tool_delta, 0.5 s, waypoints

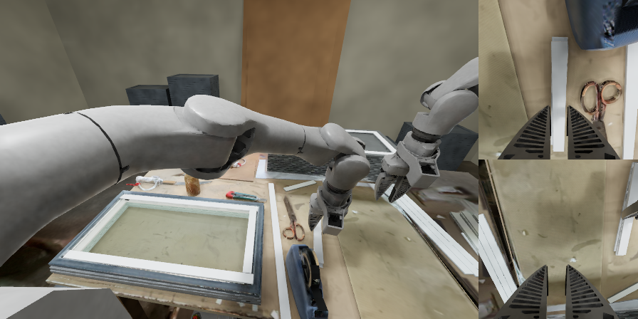R 482 442 492, 5 98 17, -96 1 27, 33. L 267 546 452, 7 97 24, -96 0 28, 30. Base. Camera 573, -1 51 86, 100 1 0

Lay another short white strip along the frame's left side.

R500500501500499500501 L502499501500500501489 B499501499
